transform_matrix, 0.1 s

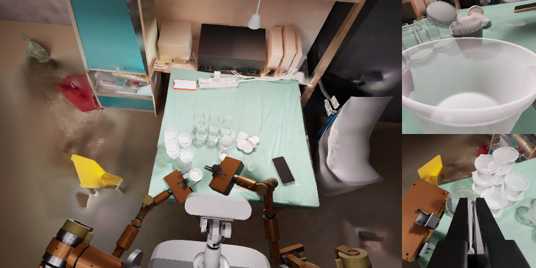R 414 26 272, 39 78 -49, 90 -43 4, 0. L 432 89 69, 66 -73 -16, -75 -63 -21, 63. Camera 26 39 1441, 43 3 -90, 10 -100 2
right matrix: 0.180 0.904 0.389 0.414 0.458 -0.427 0.780 0.026 0.871 0.038 -0.490 0.272; gripper: 0.000
left matrix: -0.052 -0.746 0.664 0.432 -0.260 -0.632 -0.730 0.089 0.964 -0.211 -0.161 0.069; gripper: 0.063

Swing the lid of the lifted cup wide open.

right matrix: 0.186 0.903 0.387 0.414 0.463 -0.428 0.777 0.027 0.867 0.035 -0.497 0.269
left matrix: -0.012 -0.729 0.684 0.434 -0.187 -0.671 -0.718 0.089 0.982 -0.137 -0.129 0.060; gripper: 0.056
